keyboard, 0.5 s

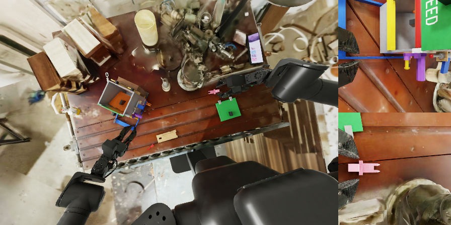R 289 675 137, -37 93 -5, -13 0 99, 39. L -219 646 -87, 30 73 61, 90 0 -43, 15. Camera 700, -1 100 0, 100 1 0

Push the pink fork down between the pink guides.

R> x39
